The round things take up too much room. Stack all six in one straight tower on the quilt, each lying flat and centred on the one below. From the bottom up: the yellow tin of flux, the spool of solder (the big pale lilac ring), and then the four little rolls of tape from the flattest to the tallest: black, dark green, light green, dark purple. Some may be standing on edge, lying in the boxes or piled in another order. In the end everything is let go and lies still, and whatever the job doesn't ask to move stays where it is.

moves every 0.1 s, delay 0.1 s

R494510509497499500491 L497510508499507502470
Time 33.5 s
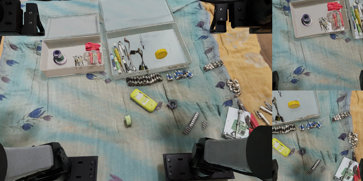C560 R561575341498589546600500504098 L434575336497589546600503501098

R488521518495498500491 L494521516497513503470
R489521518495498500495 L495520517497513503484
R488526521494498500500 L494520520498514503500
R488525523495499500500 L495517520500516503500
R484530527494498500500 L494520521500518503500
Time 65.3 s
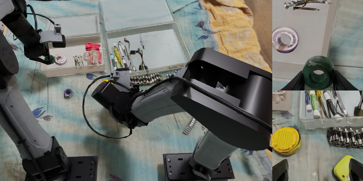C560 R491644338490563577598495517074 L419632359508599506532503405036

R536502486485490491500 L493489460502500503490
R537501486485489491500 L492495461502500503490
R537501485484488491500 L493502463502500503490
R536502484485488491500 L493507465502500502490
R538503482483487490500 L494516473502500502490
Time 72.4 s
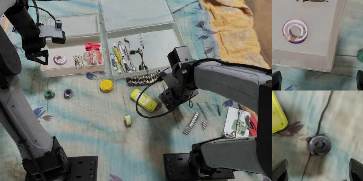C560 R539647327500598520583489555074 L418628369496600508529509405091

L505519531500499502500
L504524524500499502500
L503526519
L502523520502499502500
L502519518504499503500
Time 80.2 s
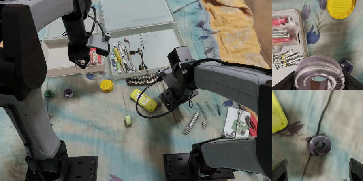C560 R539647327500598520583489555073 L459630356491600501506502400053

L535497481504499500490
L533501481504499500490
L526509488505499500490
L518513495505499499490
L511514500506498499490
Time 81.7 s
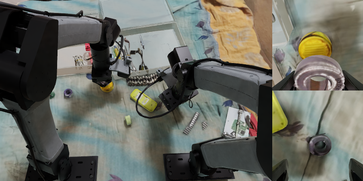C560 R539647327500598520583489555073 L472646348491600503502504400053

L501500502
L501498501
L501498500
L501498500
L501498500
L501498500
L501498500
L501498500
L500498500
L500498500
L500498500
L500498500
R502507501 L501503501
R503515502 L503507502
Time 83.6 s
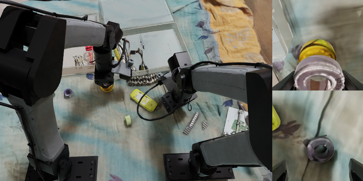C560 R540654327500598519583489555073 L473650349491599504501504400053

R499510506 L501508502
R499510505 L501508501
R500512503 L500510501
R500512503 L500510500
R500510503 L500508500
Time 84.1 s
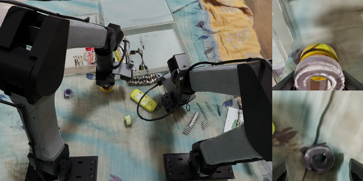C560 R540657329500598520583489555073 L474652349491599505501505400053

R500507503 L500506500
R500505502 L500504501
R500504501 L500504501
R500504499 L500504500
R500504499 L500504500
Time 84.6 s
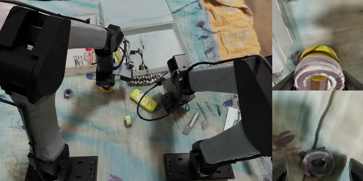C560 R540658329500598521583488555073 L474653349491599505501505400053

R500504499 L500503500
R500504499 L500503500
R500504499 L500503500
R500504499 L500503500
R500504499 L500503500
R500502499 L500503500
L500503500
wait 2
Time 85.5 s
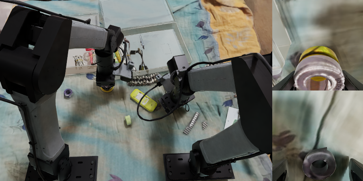C560 R540659329500598520583489555073 L474653349491599504502504400053

hold
hold
R500500500500500500460 L500500500500500500520
R500500500500500500460 L500500500500500500520
R500500500500500500460 L500500500500500500518
R500500500500500500463
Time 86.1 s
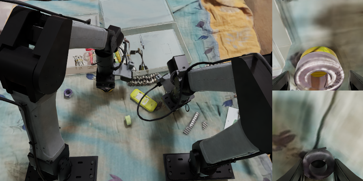C560 R540659329500598520583489555037 L474653350491599504502505400072

R500500500500500500464
R500500500500500500464
hold
L500489499
L501478499
R498489501500499500490 L491466497500498499500
R496477502500497500490 L482453498501496497500
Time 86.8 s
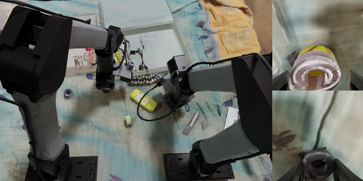C560 R540658329500598519583489555037 L473651348490599502502502400072

R483470506500492501490 L470455496502495496500
R471467511501487502490 L461463495502495494500
R464472510500484502490 L460475492500496494500
R461479507498483502490 L460487486498498494500
R460483506497483502490 L462491485498499494500
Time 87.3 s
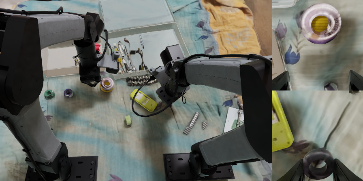C560 R531649333495598521574490566037 L459641347493600503513504401072

R459487507497482502490 L463492486499499494500
R457488507497482502490 L463490488500499494500
R456488508498482502490 L463490489501500493500
R456488509498482502490 L464490489501500493500
R456487509498481502490 L464491488501500493500
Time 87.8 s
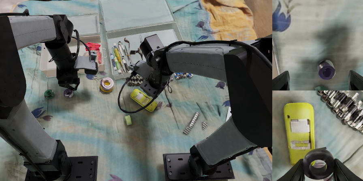C560 R513645338487598517556493583037 L439641343498600501521501402072

R456487508498481502490 L464491488501500493500
R457488507498481502490 L465491488501500494500
R456488506498481502490 L467492488501500494500
R456489506498481502490 L468493490502501494500
R456489506498481502490 L470494492502501494500
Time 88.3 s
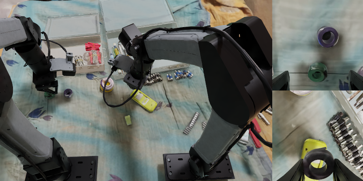C560 R498641342482597513538495593037 L425641338502600500527499404072

R457489505498481502490 L477499495502501494500
R461491503497482501490 L485503499502502495500
R466492501497484501490 L492506500501503495500
R472494499497486500490 L494505502502502496500
R481496496497490500490 L495503503503502497500
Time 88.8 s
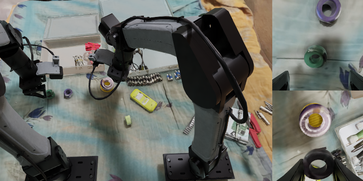C560 R483638347477597508517496598037 L417644336506600499529497404072

R484499496498491500490 L497500504503501497500
R485501496498492500490 L500499503503502497500
R484502498498493500490 L501499502502501497500
R484501498498494501490 L501498501502501497500
R485501498498494501490 L501498501502501497500
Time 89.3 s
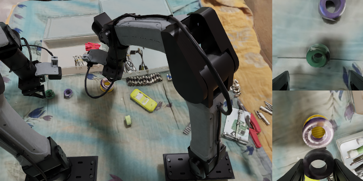C560 R479640347477597506511497599036 L417644336506600500529499404072

R486500498499494501490 L501498501501501497500
R485501498499494501490 L501498501501501497500
R487500497499495501490 L501498500501501497500
R489499497499496501490 L500498501502501497500
R492498496 L501497501502501497500
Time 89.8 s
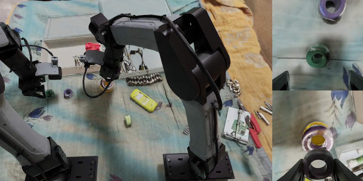C560 R477641348476597504507497600036 L417644336506600500529498404072

R492497496 L500497501502501497500
R493497496 L501497501502501497500
R493497497 L501497501501501498500
R493497497 L501497501501501498500
R493497496 L501497501501501498500
R493497496 L501497501501501498500
R493497497 L501497501501501498500
R493497497 L501497501501501498500
R493497497 L500497501
R493497497 L500497500
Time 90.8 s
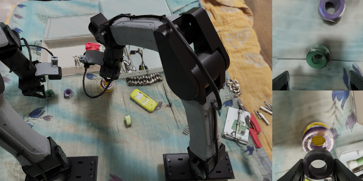C560 R477641348476597504506497600036 L417644336507600501528498404072

R493497497 L499498500
R494498497
R496500496
R499501497
hold
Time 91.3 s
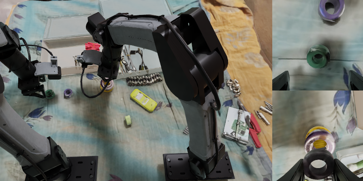C560 R475640347475597503505498600036 L417644336508600501528499404072

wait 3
R499505502 L501510501
R499509503 L501518501
R498511504 L502523501
R497512506 L503526499
R497512507 L504524499
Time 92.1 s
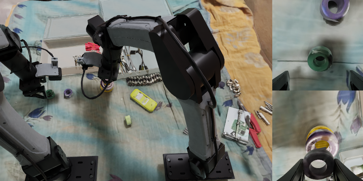C560 R475643347477597501504500600036 L417648337508600501528498404072

R497511507 L503520500
R498510506 L503518500
R499509505 L503516499
R500510504 L504512499
R500512503 L504509498
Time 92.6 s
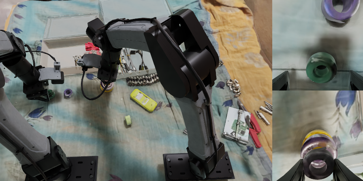C560 R474646348476597503504498600036 L417652337508600502528499404072

R501513502 L504508498
R502512501 L504507497
R503510501 L504507496
R503507500 L504507496
R503506500 L504507496
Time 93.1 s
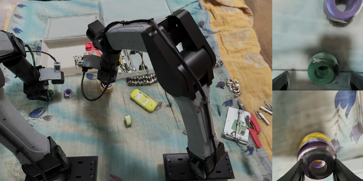C560 R473648349475597503504498600036 L416652337508600502528500404072

R504506500 L505507496
R504506499 L505507496
R504506499 L504507496
R504506499 L504507496
R504505500 L504507496
R504505500 L505507496
R503504500 L505507496
R503503501 L504506497
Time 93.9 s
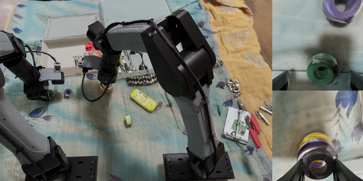C560 R473649349475597503504498600036 L417653337508600502528500404072

R503503501 L503505498
R503503500 L503505498
R503503500 L503505498
R503503500 L503505498
R503503500 L503505497
R503503501 L503504498
R502502501 L502502499
L502501500
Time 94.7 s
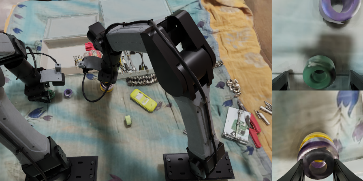C560 R474649349475597503504498600036 L417654336508600501528499404072

L502501500
L502501500
L502501500
L502501500
L501501499
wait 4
R501501500500500500532 L500500500500500500460
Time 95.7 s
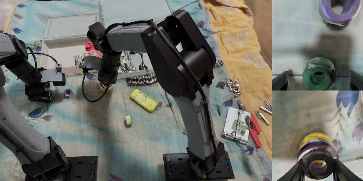C560 R474649349475597503504498600038 L417654336508600501528499404062

R501501500500500500532 L500500500500500500460
R500500500500500500527 L500500500500500500460
L500500500500500500465
L500500500500500500466
L500500500500500500467
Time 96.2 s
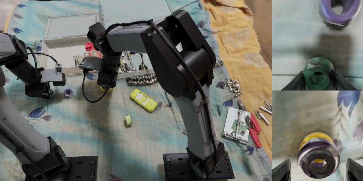C560 R474650348475597503504498600067 L417654336508600501528499404034

L500500500500500500467
R502488500
R503477500
R509467490500497495500
R512458482502494491500
R510460485504494492500
R512466477505491489500
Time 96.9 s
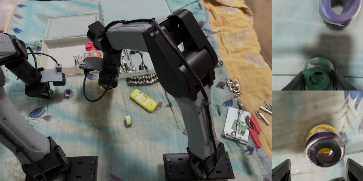C560 R477645345481598499501501600067 L417654336508600501528499404034

R514476469506489486500
R515482471505491486500
R519488467505490484500 L502490500
R522492466505490483500 L504480501500502500490
R521492472505491485500 L504478501
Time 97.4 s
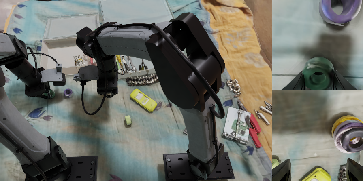C560 R480643333497600500488499599067 L418654336508600500528498404034

R519492471505491486500 L515472505501506500490
R519491473506490486500 L525467510503509501490
R519491473506491486500 L529467511503511502490
R519492473506491486500 L533470512503511502490
R519494474506492486500 L534475512503511502490
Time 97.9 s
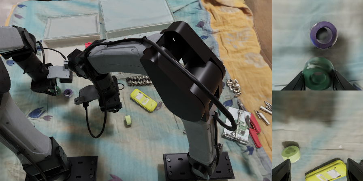C560 R485645320513599502474501596067 L428647338509600498516497401034

R521495474506492485500 L537477512503511502490
R517492483506495489500 L524480509503507502490
R516495489505496491500 L523479511504507502490
R517499493505497491500 L527478512504508502490
R518503492505496490500 L534477515504511502490
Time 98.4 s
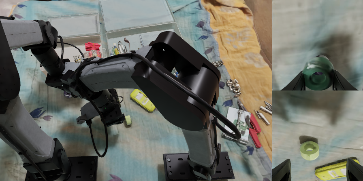C560 R490648311526596506465504594067 L443644341508600497500497400034

R513501494505497492500 L527480512504509502490
R509498498505498495500 L525481511503508502490
R506496501505500497500 L527482510502508502490
R506496502504500497500 L534481513503510502490
R505495502504500497500 L526485510502508502490
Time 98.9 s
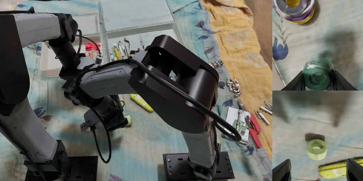C560 R491649310529595508463504593067 L458639345508600499484501401034

R505495502504500497500 L522490507500507503490
R505495502504500497500 L520492507500506503490
R505495501503500497500 L521491509501507503490
R505495501503500497500 L522490509501507502490
R505495501503500497500 L514491507501505503490
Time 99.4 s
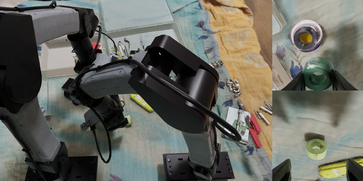C560 R491649310529595508463503593067 L468638347507600498474500403034

R505495501503500497500 L509495507501503503490
R505495501503500497500 L506498505501503503490
R505495501503500497500 L505499506501502502490
R504496500 L505498507502502502490
R503496500 L506497508503502502490
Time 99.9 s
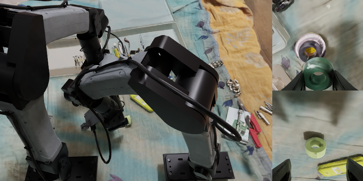C560 R492649310531595510463502593067 L472639347506600496471498404034

R503497500 L507497509503503502490
R502497500 L507497510503503502490
R502497499 L503496511504502502490
R502497499 L500495510504501502490
R502497499 L499494509504500501490
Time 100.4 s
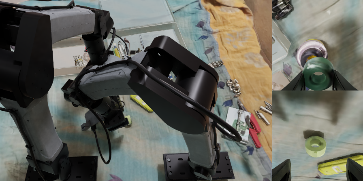C560 R492649310531594511463502593067 L474640347505600496468498405034

R502497500 L498494509504500501490
R502497500 L498494509503500501490
R502497500 L499494508503500501490
R501497500 L499494508503500501490
R501497500 L498494508503500501490
R501498500 L498494508503500501490
R501498500 L498494508503500501490
R501498500 L498494508503500501490
R501498500 L499494508503500501490
R501498500 L498495507503500502490
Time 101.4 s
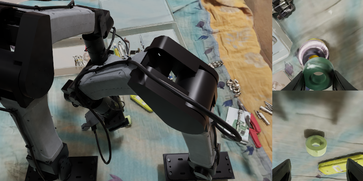C560 R492649310532594511463502593067 L474639349505600497468499405034

R501498500 L498497504
R500498500 L498498503
R500498500 L499498502
R500498500 L499498502
L499498502
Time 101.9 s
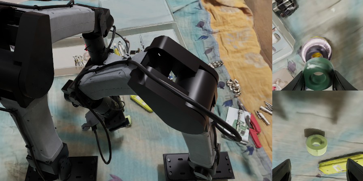C560 R493649310532594511463502593067 L474639349504600498468499405034

L499498502
L499498502
L500498502
L500498502
L500498502
L501498502
L501498502
R501506500 L500503502
R504514500501501501500 L499508501
R505520501501502501500 L499512501
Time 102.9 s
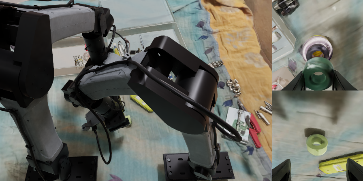C560 R494650310533594510463503593067 L474639350504600499468501405034

R503522502501502502500 L498515499
R500520505502503503500 L497517497
R500520505501503503500 L497516497
R500517505 L498513497
R500516504 L498511496
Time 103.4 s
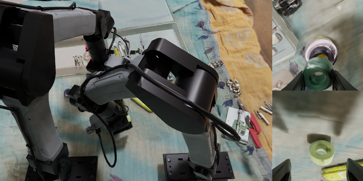C560 R495654309531594511464501593067 L474642351504600500468502405034

R502517504 L497511496
R504518504 L497512495
R505519504 L497513495
R504518504 L498512495
R504516503 L498509495
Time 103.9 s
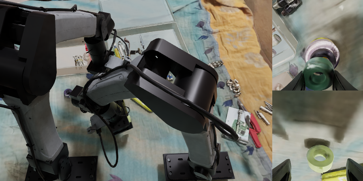C560 R495657310530595512465500594067 L474644351504600500468502405034

R503513503 L498508495
R503512503 L497507495
R503511502 L497507494
R503511502 L497507494
R504511502 L497506494
R504511502 L497506494
R504511502 L497506494
R504511502 L497506494
R504511502 L497506494
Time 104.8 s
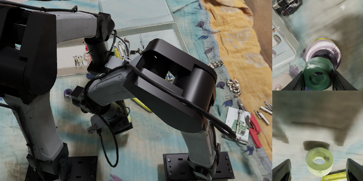C560 R496658310530595512465500594067 L474645351504600501468502405034

R503510501 L497506494
R501506501 L498505495
R499502500 L499504497
R499501500 L499502499
hold
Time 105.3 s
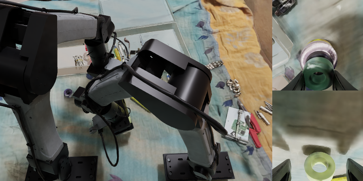C560 R496660310531595511466500594067 L474646350504600499468500405034

hold
hold
R500501500500499500460 L500500500500501500534
R500501500500499499460 L500501500500501500534
R500500500500499499460 L500500500500501500528
R500500500500499499466
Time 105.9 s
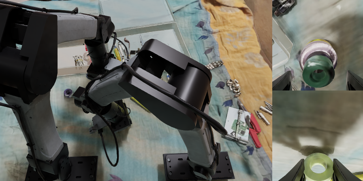C560 R496660310531595511466500594034 L474646350504600499468500405067

R500500500500499499467
R500500500500499499467
hold
R500490501500500502490 L499489500
R499480502501502504490 L499477500
R498477504502504510490 L487468497500494499500
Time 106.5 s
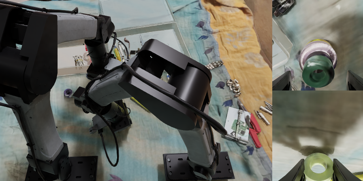C560 R496659311530595511466500594034 L473645349503600497468498405067

R497474506503507516490 L477461495502488498500
R496478505503508516490 L475463494503487498500
R491483505503508518490 L470472490504484498500
R488487505503508519490 L468486485502483498500
R488488505503509520490 L466495483501482498500
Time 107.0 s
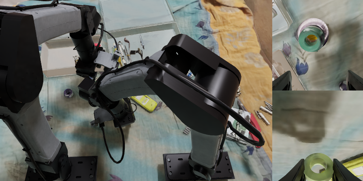C560 R498654312519597513472493596034 L463637347504600500481500402067

R486485508504510522490 L464496488503481497500
R484485509504510523490 L465496491505481497500
R484485509504509522490 L469496493506482497500
R483485510504510523490 L469498494507481496500
R481485511504510524490 L468500495507481496500
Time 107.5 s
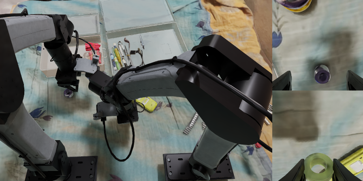C560 R497651315503599516484485598034 L447640340504600500504499400067

R482485510504509523490 L470500496507482496500
R480483512505510526490 L476507499507484497500
R479482514506511529490 L482513501507485497500
R479480516506512531490 L490509504507489498500
R476478519507513532490 L496501508507493498500
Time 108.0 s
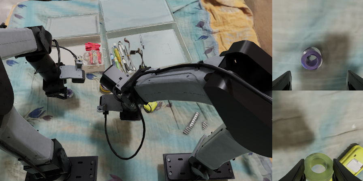C560 R497650318484597520500479598034 L435646335505600502524501403067

R474477520507512533490 L500495511506496498500
R473475521508512534490 L502494509505497498500
R474474521508512535490 L502494506504497498500
R473471522509512535490 L502494506504497498500
R472469524510512536490 L502494505503497498500
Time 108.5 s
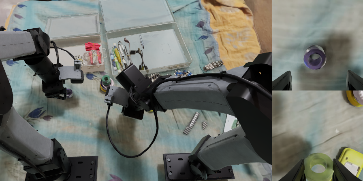C560 R495649322462588530522477595034 L435646336505600505525503403067

R472467525510512536490 L502494505503497498500
R472465525510512536490 L502494505503497498500
R472462526511511536490 L502494505503497498500
R473461526512511536490 L502494505503497498500
R475463525511510535490 L502494505503497498500
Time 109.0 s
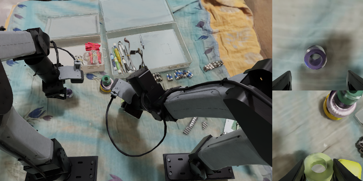C560 R491646328444570544545481587034 L435646336506600505526503403067

R477465523511510533490 L502494505503498498500
R478463523511510533490 L501494504503499499500
R479460523512509532490 L500495504
R480459523512509532490 L499495504
R482459523512509531490 L499495504
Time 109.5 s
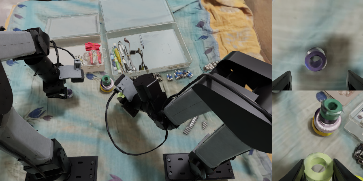C560 R487646333435553554558490581034 L436646337507600506527504404067

R484459522512509530490 L499495503
R486460519512507525490 L499495503
R487461517511506523490 L499495503
R488465515511505520490 L499495503
R489471514510505519490 L499495503
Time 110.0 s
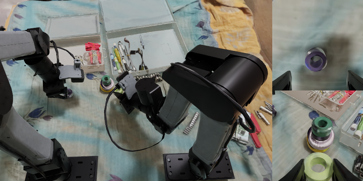C560 R485644337432541561565496576034 L436646337507600506527504404067

R490472513509504517490 L499496503
R490469511509503515490 L499498502
R489465510509501514490
R489466508509501513490
R490470507507500511490
